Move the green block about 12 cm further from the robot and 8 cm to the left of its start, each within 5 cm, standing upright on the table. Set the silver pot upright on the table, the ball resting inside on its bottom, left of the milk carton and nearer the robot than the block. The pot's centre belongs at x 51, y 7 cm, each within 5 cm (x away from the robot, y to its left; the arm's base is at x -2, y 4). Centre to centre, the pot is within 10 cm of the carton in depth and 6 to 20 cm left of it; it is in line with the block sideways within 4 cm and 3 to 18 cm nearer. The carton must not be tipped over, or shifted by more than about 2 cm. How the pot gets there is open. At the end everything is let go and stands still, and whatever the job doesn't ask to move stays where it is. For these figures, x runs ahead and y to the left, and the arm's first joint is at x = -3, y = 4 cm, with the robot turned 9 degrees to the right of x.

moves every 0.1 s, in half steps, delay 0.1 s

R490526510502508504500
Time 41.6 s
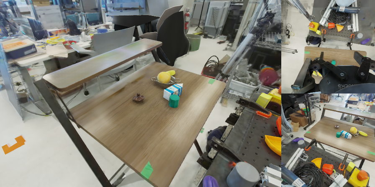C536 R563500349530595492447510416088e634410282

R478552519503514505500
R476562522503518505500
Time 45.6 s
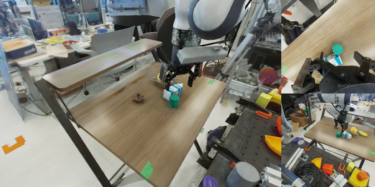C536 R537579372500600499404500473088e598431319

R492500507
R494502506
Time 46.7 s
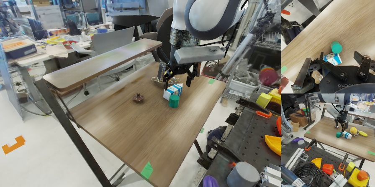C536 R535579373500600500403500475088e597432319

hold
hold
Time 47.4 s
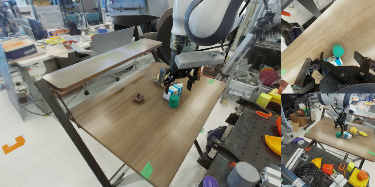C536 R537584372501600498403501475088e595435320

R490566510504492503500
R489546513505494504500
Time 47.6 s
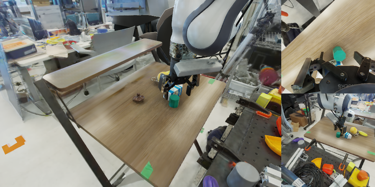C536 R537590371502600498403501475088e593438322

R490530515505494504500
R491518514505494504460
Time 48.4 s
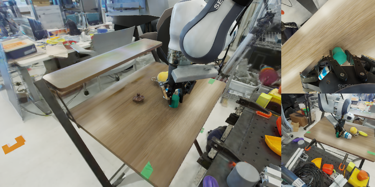C536 R535594372501600498403501475040e591441324

R500508504504496503463
R501508502503496501463
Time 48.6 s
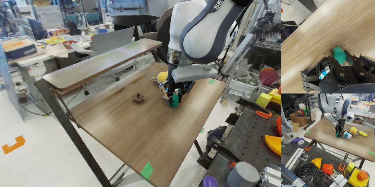C536 R535594373500600499404500473038e591441324

R504508500502498499463
R505508497
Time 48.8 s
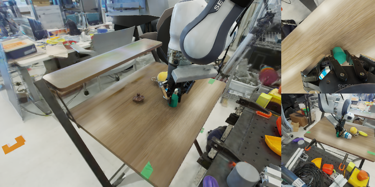C536 R535594373500600500404500473038e591441324

R505506497
R505506497
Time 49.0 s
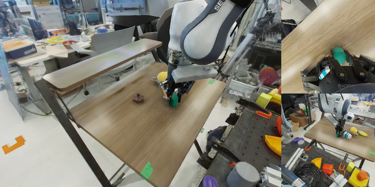C536 R535594373500600500404500472038e591441324

R505506497
R506482494
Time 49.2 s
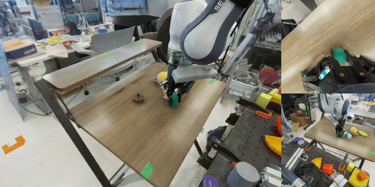C536 R535594373500600500404500472038e591441324

R509456491
R503424489
R497392486
R471392479
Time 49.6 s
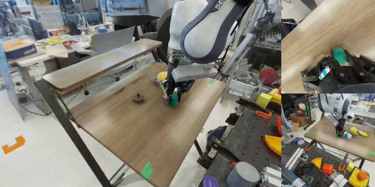C536 R534592374499600501404499472038e592440323

R448406471
R435430467
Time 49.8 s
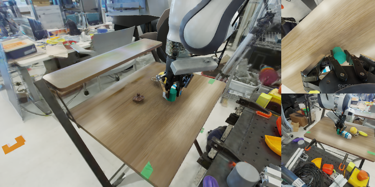C536 R531586374499600502404499471038e593437321

R421454468496504497490
R412468472496506497490
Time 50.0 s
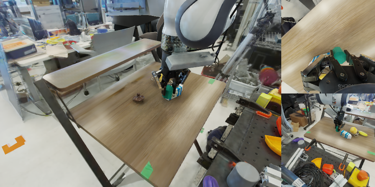C536 R526582372499600502405499470038e592436319

R408478477495506496490
R403492480495506496490
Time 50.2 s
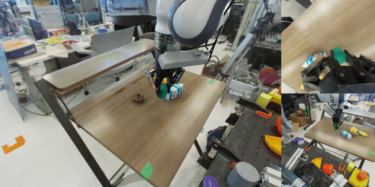C536 R520580370498600502405499470038e590437317

R399502482495506496490
R403508484494506497490
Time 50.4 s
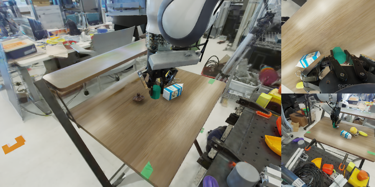C536 R514580368498600502405499470038e588439317

R424526489494506497490
R447534494494506497490
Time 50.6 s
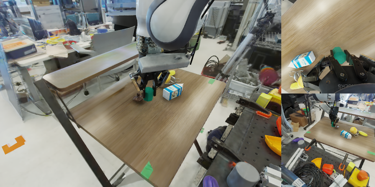C536 R507582367498600502405499469038e584442317

R466538496495508496490
R476532497495508496490
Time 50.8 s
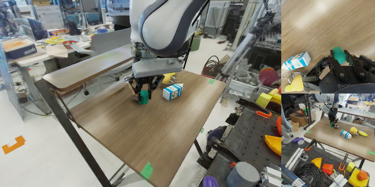C536 R504586367499600502405499469038e581446318

R476522497496508497490
R476508497497506499490
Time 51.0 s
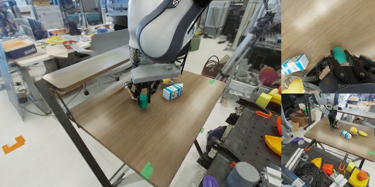C536 R504590366500600501405500470038e580449319

R478502498497506499490
R481498499497506499490
